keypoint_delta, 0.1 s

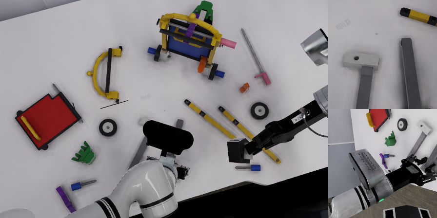R 165 736 124, -75 52 -42, 54 84 7, 14. L 9 955 120, 7 96 26, 96 1 -28, 28. Camera 978, 0 97 26, 100 0 0

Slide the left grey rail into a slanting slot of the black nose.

R500500500507512501493488499 L499507502495501501506501498
